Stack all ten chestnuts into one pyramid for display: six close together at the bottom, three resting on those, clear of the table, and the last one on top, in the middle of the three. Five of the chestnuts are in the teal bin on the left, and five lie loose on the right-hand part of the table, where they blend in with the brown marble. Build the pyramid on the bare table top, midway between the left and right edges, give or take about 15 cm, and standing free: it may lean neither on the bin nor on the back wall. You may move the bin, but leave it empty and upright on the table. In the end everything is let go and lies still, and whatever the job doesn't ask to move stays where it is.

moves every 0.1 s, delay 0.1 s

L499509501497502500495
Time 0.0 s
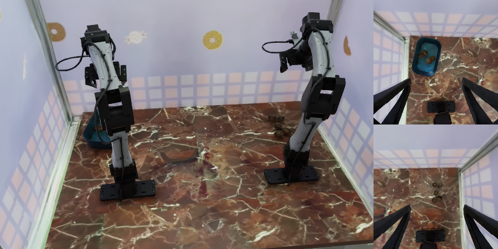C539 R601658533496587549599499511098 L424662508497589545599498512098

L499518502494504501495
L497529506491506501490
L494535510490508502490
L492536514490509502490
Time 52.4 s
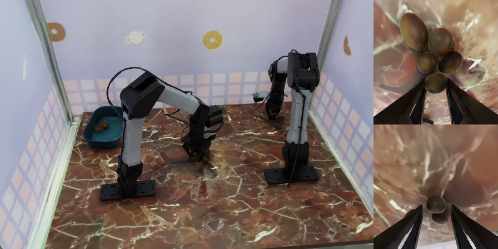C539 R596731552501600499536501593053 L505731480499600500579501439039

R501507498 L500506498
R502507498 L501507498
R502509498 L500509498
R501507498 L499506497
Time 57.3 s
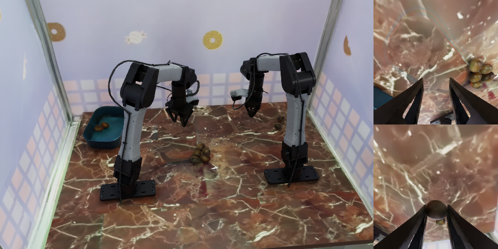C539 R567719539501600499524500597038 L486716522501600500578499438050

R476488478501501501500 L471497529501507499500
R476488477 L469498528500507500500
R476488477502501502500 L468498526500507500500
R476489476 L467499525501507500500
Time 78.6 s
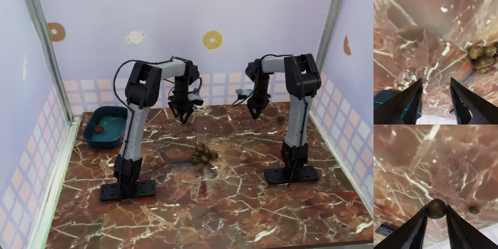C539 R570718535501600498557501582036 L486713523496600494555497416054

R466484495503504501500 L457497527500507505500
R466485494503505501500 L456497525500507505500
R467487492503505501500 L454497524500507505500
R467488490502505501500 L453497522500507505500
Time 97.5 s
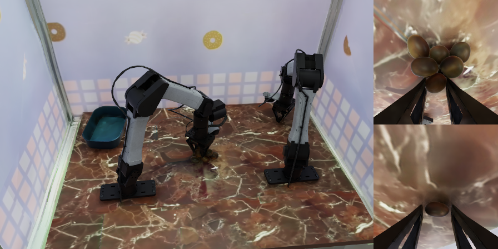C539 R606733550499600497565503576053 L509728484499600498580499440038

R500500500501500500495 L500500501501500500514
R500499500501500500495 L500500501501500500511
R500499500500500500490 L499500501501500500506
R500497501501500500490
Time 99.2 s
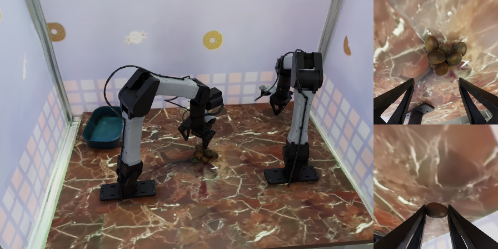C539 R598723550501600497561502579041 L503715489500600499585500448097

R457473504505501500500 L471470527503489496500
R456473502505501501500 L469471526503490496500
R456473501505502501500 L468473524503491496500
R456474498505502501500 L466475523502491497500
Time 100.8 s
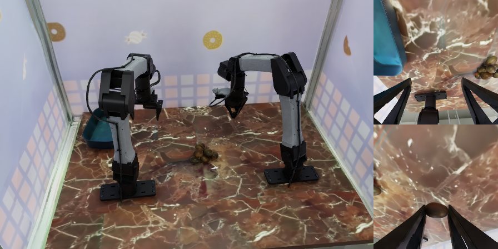C539 R546714530503600497551501586041 L451701508500600496600500499097

R462481473503502503500 L457486509503493500500
R463482472503502503500 L462491507503493500500
R464482471503502504500 L468495506502493500500
R465482470503502504500 L479500505501496500500
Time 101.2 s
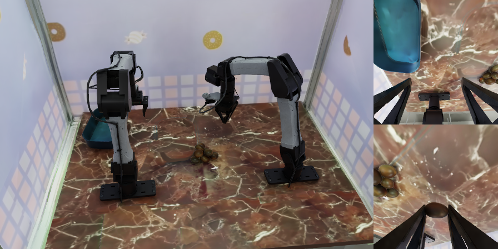C539 R536714520505600497548501588041 L438699509501600498599500511097

R465482469502502504500 L486502505
R466483468502502504500 L492504505
R466484467502502504500 L494506504
R468486465502503504500 L496506501
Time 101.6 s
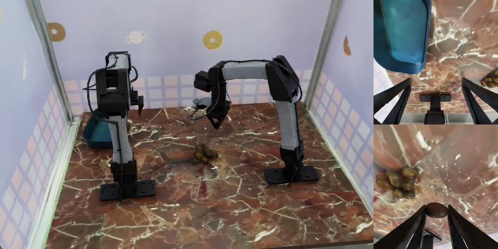C539 R527712509505600498545500589041 L436701510500600499599500512097

R469486465501503504500 L496504499
R472488466501503504500 L496502499
R475490469501503503500 L496502500
R480492474501503503500 L496501500
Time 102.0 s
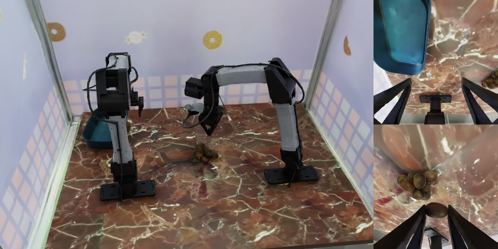C539 R520712498504600499544499590041 L436701510500600499599500512097

R482494479500502503500 L496501500
R485495483500502502500 L496501500
R486496484 L496501499
R487497487 L496501499
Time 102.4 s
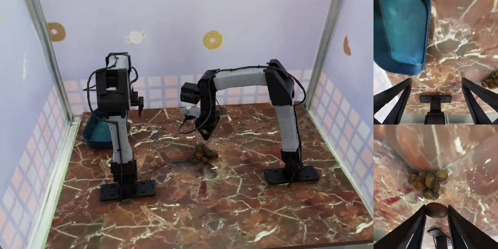C539 R517712492504600499543499590041 L435701510500600499599500512097

R487499490 L497501500
R487501492 L498501500
R488502493 L498501500
R489503494 L498501500
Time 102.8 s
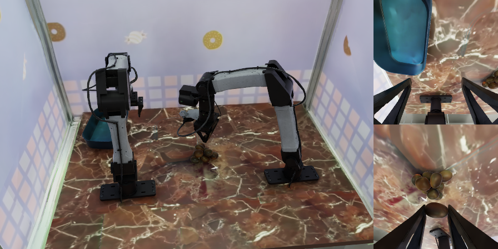C539 R516712490504600499544499590041 L435702510500600499599500512097

R490505495 L498501500
R492505495 L498501500
R495505494 L498501500
R497504494 L498501500
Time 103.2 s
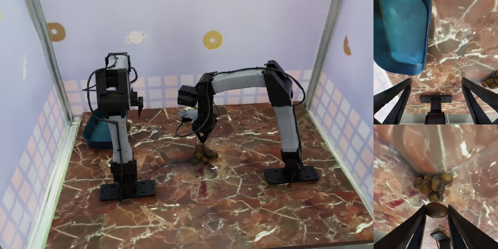C539 R514713490502600500544499590041 L435702510501600499599500512097

R497504494
R497504493
R497504493
R497504493
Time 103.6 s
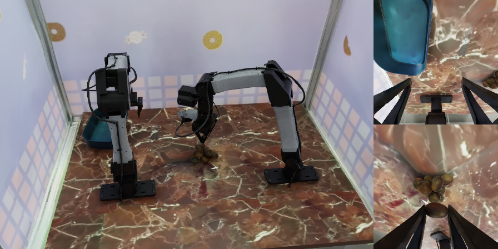C539 R514713490502600500544499590041 L435702510501600498599500512097

R497504494
R497504494
R497504494
R497504494
R497504494
R498503495
R498501497
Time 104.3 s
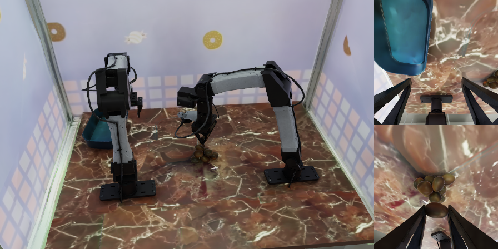C539 R514714489503600500545499589041 L434702510501600498599500512097

R499500498
R499500498
R499500498
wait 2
R498505498
R497509497
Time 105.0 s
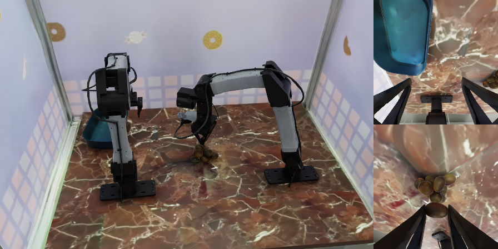C539 R513714489502600500545499589041 L434702510501600498599500512097

R499514497
R501516498
R502511499
R502509499
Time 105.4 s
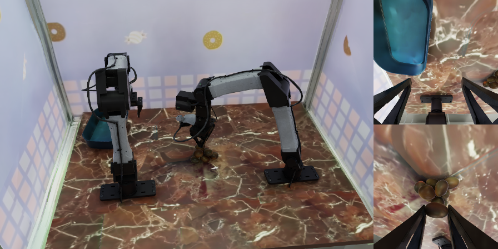C539 R513718489502600500545499589041 L434702510501600498599500512097

R502508499
R502509499
R502510499
R502510499
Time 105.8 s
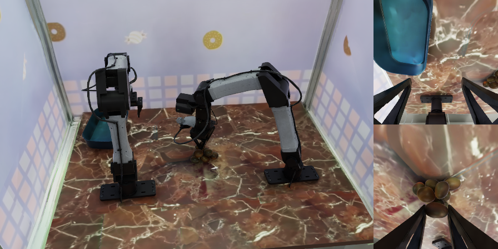C539 R512721489502600500545499589041 L434702510501600498599500512097

R502511499
R502508499
R502505499
R502502499
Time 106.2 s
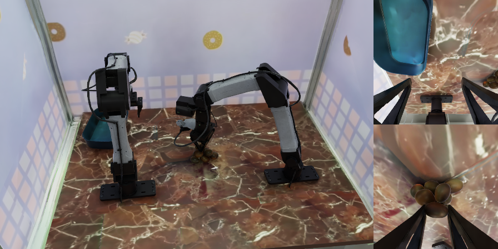C539 R513723489502600500545499589041 L434702510501600498599500512097

R501501499
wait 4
R501501499
hold
hold
R501501500500499500514
R501501500500499500509
hold
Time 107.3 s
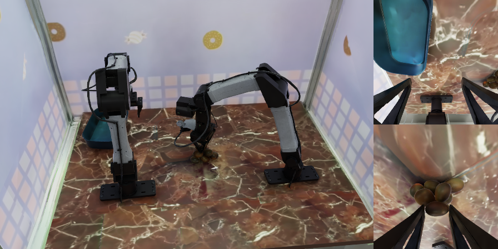C539 R513724488503600499545499589052 L434702510501600498599500512097

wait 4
R497490501501500502500
R494481502501500504500
R494470502501500505500
R492460503502500505500
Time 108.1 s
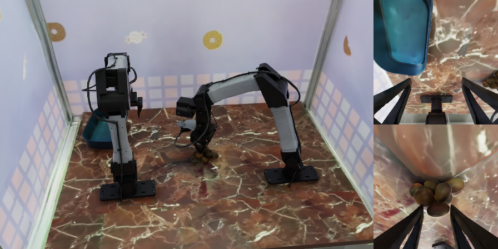C539 R514723488504600499545499589050 L434702510501600498599500512097

R500455500502500506523
R509454498502499507523
R521461494502500505535
R528470491501500503525
